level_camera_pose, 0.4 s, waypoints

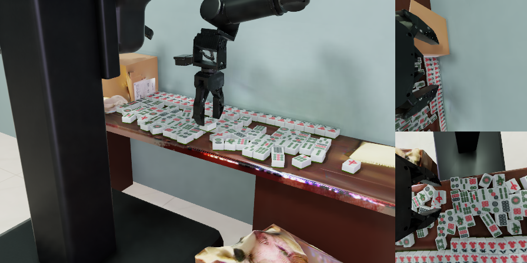R 35 472 1208, -1 100 0, 65 1 76, 45. L -195 265 1538, 54 56 63, 76 1 -66, 82. Camera 534, 0 39 92, 100 0 0
R509618552499600500565501576045 L451566634554556563576501434082

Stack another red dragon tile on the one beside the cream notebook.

R539615536500600500566500575032
